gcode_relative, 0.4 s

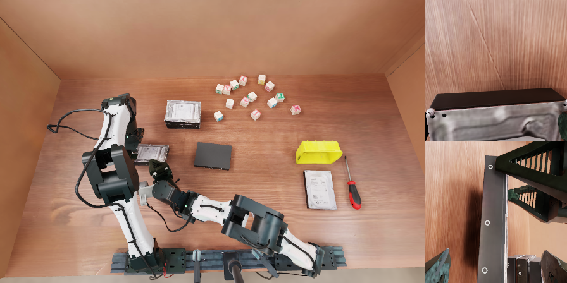R 306 271 70, 73 59 -36, 44 0 90, 70. L 378 360 54, -28 15 -95, 96 -3 -29, 89. Camera 74 56 881, 38 0 -92, -1 -100 0

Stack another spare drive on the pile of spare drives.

T1 G91 G1 X26.3 Y21.3 Z-12.5 A-0.1 B0.0 C-0.2 S64.4
T2 G91 G1 X-0.4 Y-0.3 Z0.3 A0.0 B0.0 C0.0 S86.8
